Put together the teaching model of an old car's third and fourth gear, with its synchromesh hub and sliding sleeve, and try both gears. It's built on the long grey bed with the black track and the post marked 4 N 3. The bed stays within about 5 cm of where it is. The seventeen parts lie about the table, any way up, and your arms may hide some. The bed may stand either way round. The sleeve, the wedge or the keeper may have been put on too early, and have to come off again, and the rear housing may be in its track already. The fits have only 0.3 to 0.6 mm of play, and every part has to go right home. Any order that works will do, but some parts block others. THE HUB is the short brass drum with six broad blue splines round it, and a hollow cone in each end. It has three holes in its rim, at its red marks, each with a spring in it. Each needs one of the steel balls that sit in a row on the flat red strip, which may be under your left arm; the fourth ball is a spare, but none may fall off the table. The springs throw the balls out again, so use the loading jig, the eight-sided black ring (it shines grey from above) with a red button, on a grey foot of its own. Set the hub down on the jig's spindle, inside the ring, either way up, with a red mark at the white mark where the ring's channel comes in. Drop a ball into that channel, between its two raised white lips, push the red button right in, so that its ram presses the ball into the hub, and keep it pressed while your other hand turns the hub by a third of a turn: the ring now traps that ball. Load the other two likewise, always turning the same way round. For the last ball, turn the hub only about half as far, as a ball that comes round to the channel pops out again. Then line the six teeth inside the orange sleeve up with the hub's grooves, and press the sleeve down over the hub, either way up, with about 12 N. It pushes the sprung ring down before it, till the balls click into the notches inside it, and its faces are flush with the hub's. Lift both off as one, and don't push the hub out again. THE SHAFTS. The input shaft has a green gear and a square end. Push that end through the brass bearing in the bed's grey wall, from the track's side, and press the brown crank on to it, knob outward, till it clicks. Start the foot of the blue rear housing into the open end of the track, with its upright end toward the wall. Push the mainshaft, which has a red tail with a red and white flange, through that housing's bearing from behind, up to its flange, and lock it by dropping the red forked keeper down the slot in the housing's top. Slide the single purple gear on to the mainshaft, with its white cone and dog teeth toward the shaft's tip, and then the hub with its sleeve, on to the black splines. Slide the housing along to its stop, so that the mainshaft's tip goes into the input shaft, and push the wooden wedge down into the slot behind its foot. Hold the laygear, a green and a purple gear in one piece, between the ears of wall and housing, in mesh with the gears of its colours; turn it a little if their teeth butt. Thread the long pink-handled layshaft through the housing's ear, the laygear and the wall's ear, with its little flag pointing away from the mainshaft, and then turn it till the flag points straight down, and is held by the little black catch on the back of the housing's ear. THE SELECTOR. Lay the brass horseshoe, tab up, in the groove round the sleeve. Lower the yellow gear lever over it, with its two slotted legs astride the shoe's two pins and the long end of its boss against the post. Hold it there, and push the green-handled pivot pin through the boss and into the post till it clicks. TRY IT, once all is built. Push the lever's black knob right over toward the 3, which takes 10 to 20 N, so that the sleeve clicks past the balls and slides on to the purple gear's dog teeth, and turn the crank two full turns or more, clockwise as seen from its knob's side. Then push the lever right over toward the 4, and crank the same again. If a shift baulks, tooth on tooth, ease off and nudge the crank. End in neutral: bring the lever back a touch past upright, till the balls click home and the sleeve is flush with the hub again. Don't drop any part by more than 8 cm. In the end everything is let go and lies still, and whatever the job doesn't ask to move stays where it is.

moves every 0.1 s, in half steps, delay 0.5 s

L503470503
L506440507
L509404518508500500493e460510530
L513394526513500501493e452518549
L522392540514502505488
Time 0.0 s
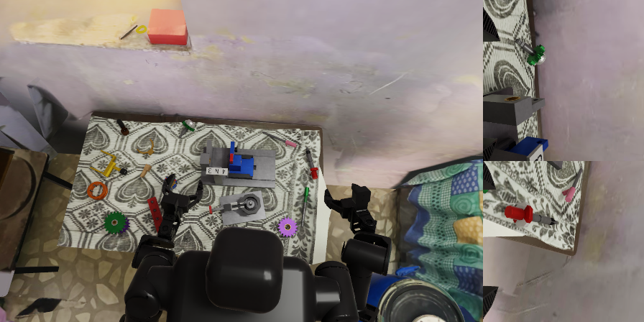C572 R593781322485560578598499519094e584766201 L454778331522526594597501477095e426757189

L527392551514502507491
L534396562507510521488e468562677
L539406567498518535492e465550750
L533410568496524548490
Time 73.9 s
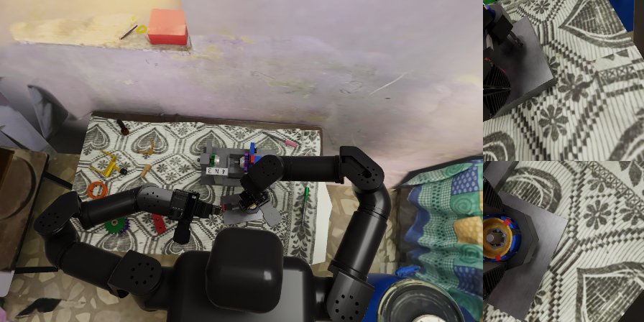C572 R513790305500600501411500455052e588698300 L482794298549587508417543536000e379715268

R497502495498510500513 L451500492
R499500496498474500511 L435502494
R501500498500448498500 L435500496
R505498505501438498500 L433500502501498506514
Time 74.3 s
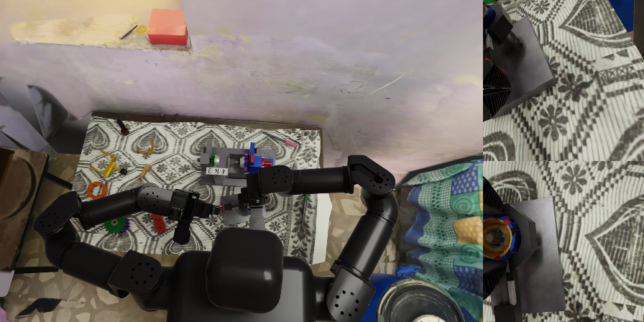C572 R513790305500600501400500505052e595703297 L482794298549587508417543536000e378714266

R503498505500434498500e474492513 L431498511500498510507
R504498507500430498500e467496514 L415498523499496519509
R498498507500428500500 L398498529496494526500
R500496506502424500500 L391496533495494530510
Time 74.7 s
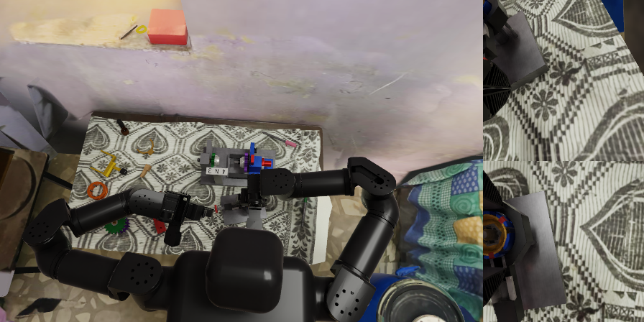C572 R512790304499600500401499490064e594704297 L472794296550587507418544536000e375711259

R500494508502422500500 L391496533495494530508
R497494505500422500500 L391496533496494532512
R495494503500422500500 L392496531496492532508
R494496501500432500500 L394496530497494530509
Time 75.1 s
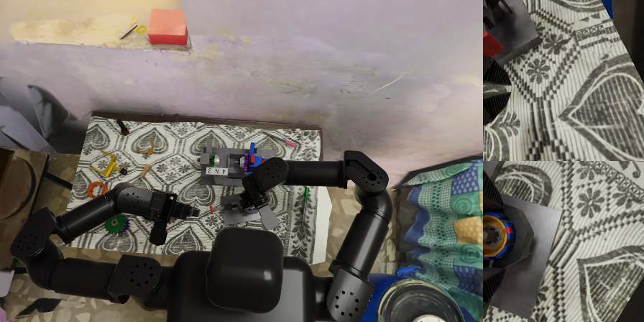C572 R513791303499600499419499441064e588702300 L456794297539592505413535534009e373707254

R493496498500440500500 L394496530497494528505
R491496496499468502500 L408496527497494521500
R487494491497492503500 L421498522498496517500
R495496497e499470502 L454498513500498510500
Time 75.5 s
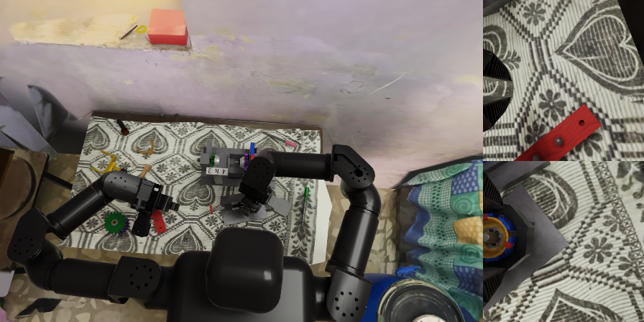C572 R514791305500600500465500406064e579703303 L434794302517599502406516530021e373706255

Re500468502 L482498509
R503496503 L495498503
L495498503
L495498503
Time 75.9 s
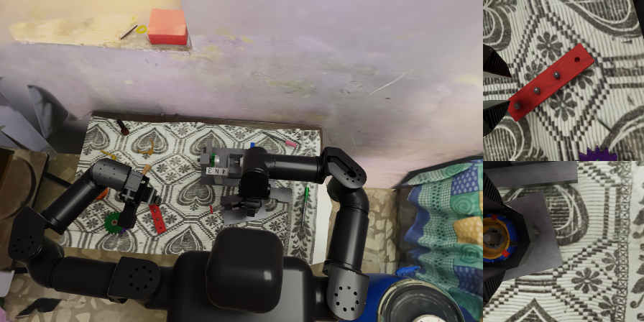C572 R513790304500600499490499400064e575708303 L416793306502600499404502527025e373706256

L494500501
L496500501
hold
hold
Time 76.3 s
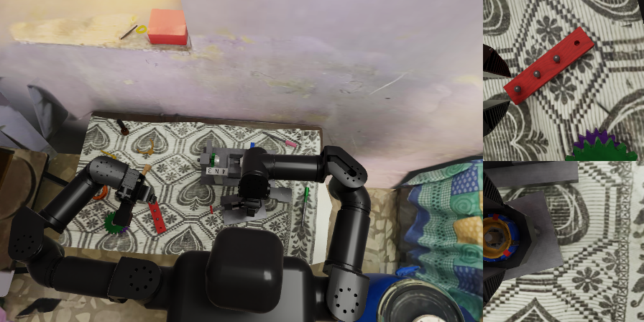C572 R513790304500600499491499400064e575706304 L414793307500600499404500527025e373706256

hold
hold
L500526498
L500548498
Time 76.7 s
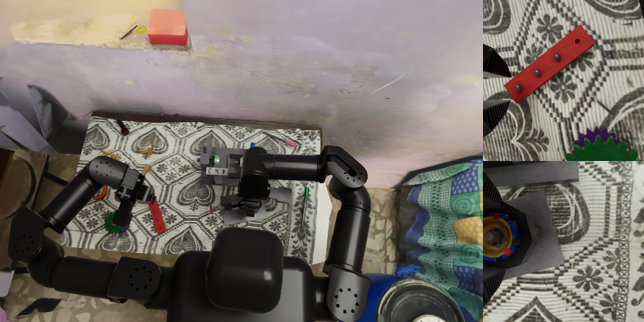C572 R513790304500600499490499400064e575706304 L414793307500600500404500527025e373706256

L502546491
L504538491
L503536495
L502526493
L501518496
L501516498
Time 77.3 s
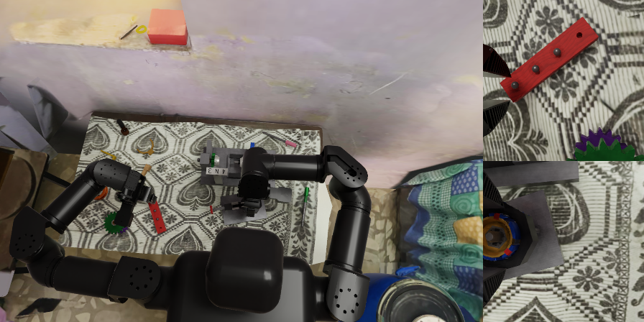C572 R513790304500600499490499400064e575705304 L413799308500600500404500526025e373707257

L501512498498500500481
L501506496498500500481
L501504496500500500486
L499504496
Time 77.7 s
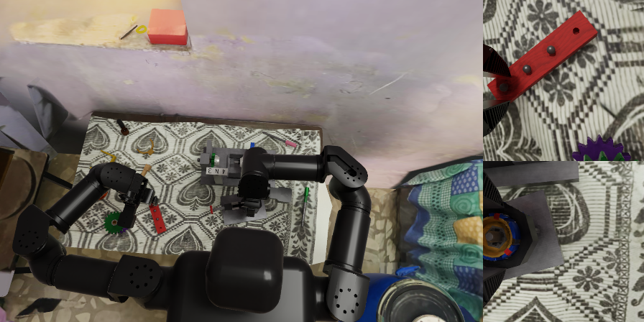C572 R513790304500600499490499400064e575705304 L413804308500600500404500527025e374708257

L501504496
L501504496
L499504496
L499486496
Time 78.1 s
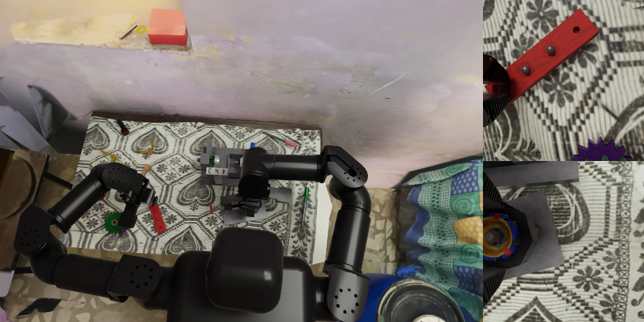C572 R513790304500600499490499400064e575705304 L414805308500600500404499527009e374708258

L499468496
L500472502
L501488506
hold
hold
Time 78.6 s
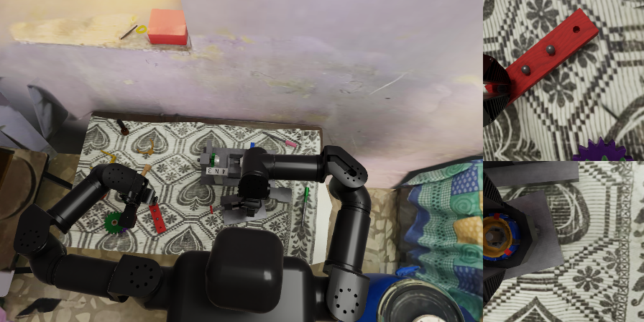C572 R513790304500600499490499400064e575705304 L414805307500600500404500526009e374708257

hold
hold
hold
hold
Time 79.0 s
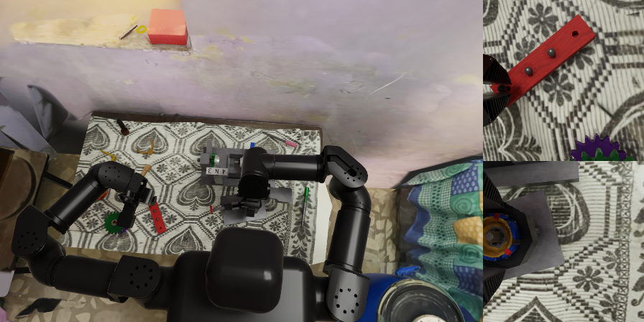C572 R513790304500600499490499400064e575705304 L414801307500600500404500527009e373707257

L518470500501500496500
L538442497502502491500
L567432498503504487500
L586436497504504483500
L586456497504502484500
L576472498503502487500
L573478494503504487500
L545486499502502493500
L547490497502502493500
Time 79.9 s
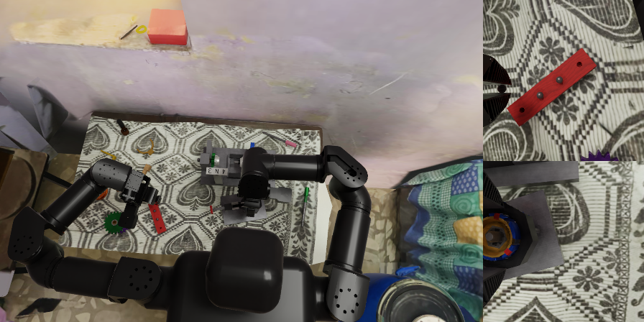C572 R513790304500600499490499400064e575705304 L426789306509600501404508528009e373706256

L563488497502502491500
L577486493501504487500
L547492497500502492500
L546496495502502491500
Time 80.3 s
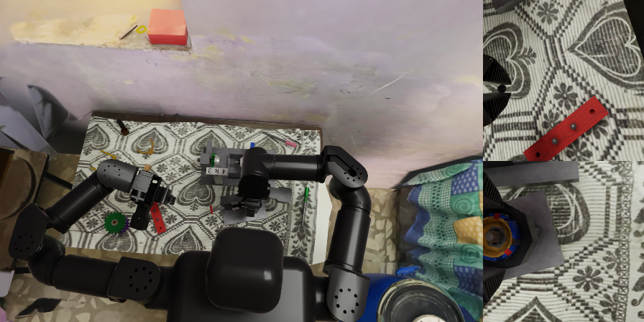C572 R513790304500600499490499400064e575705304 L439784305517599503406515529009e374706258

L563496495501502489500
L576494491501502489500
L548496492500502494500e508520517
L547500490500502492500e510522514
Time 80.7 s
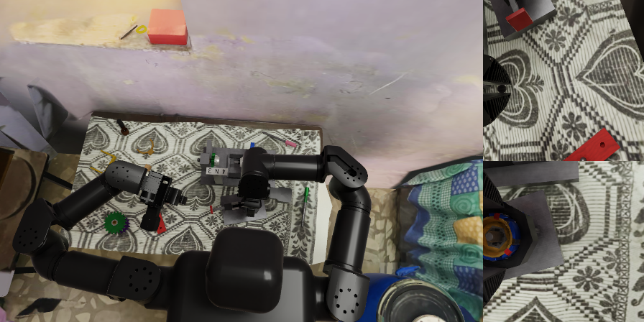C572 R513790304500600499490499400064e575705304 L450782305523597503407521531009e375707262

L564502492501502489500
L578500491501502487500
L549500492500502492500
L548504492502502491500
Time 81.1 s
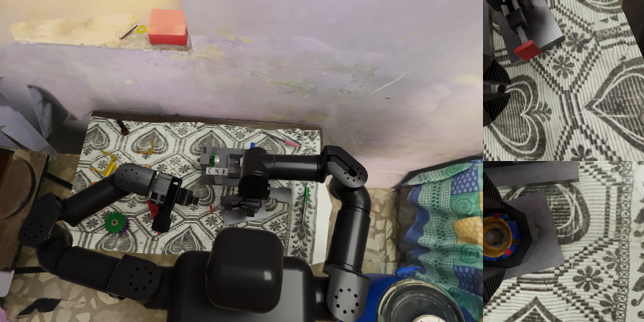C572 R513790304500600499490499400064e575705304 L462781304529596505409526532009e377709266

L562504493501502489500
L575504488501504487500
L568508491501502487500
L561510489501502489500
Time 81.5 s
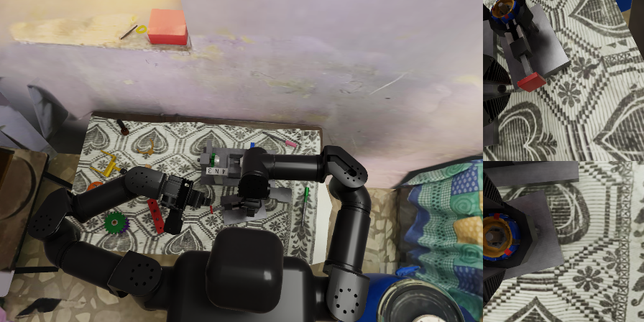C572 R513790304500600499490499400064e575705304 L474780303535593506411532533009e380713270

L557514490501502489500
L557516488501504487500e522540515
L539524492498502492500e519538510
L524528498
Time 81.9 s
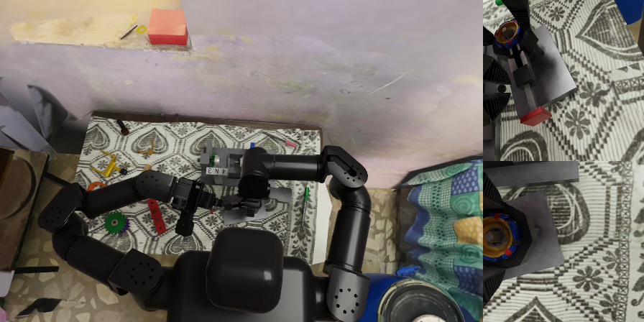C572 R513790304500600499490499400064e575705304 L487781303543590508414538535009e383717275

L511518501498498500510
L503508497498500500510
L501502498500500500508
L501502498
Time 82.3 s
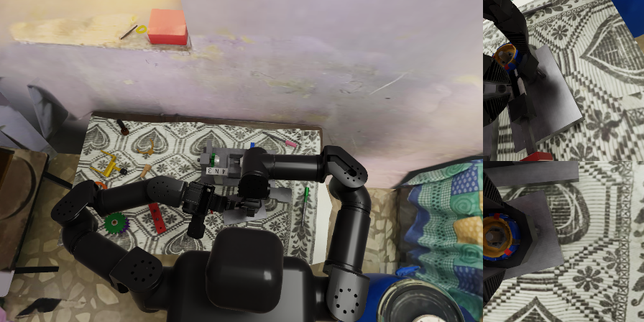C572 R513790304500600499490499400064e575705304 L496783302549587509417542537009e387722278

L501504496
L499504496
hold
L486504477
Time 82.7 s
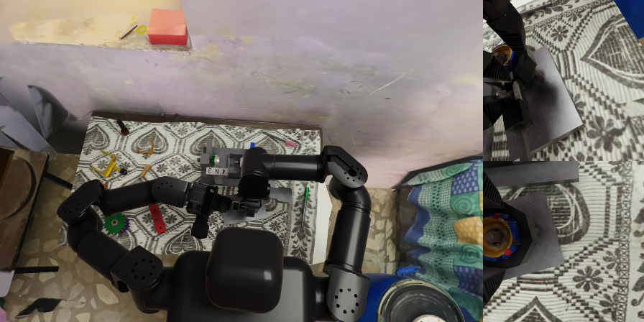C572 R513790304500600499490499400064e575705304 L498786302549587509418543537016e388724279

L472508453
L466510438498500500494
L466510436498500500494
L464510437500500500492
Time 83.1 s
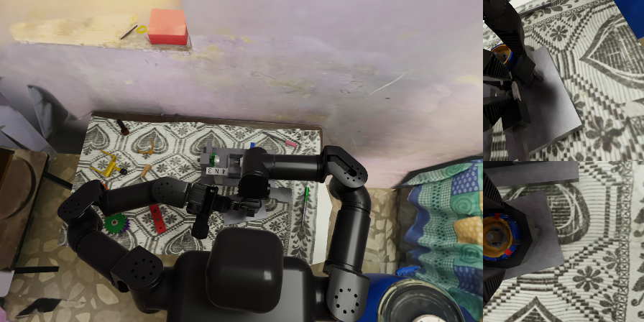C572 R513790304500600499490499400064e575705304 L498786302549587509418543537018e387724278

L461512435500500498495
L465510441
L453514477
L445516510
